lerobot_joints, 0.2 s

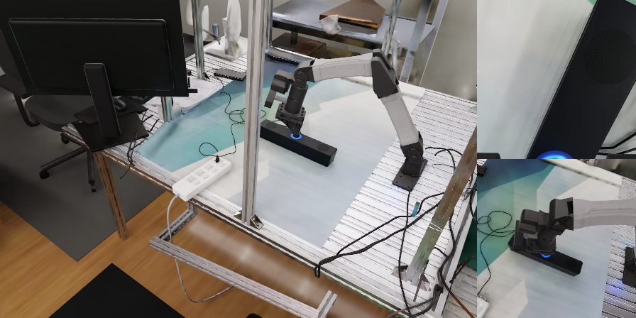R joints 16 123 107 -64 -1 -5, 401 118 76, 17 7 -98, 36 -93 0, 22. Camera -107 1193 914, 45 -63 -64, -81 -58 0
{"j1.pos": 16.4, "j2.pos": 123.1, "j3.pos": 107.4, "j4.pos": -63.8, "j5.pos": -1.0, "j6.pos": -4.5, "grip.pos": 30}

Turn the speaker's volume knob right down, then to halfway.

{"j1.pos": 16.1, "j2.pos": 123.1, "j3.pos": 106.5, "j4.pos": -63.2, "j5.pos": 1.9, "j6.pos": 10.5, "grip.pos": 25}
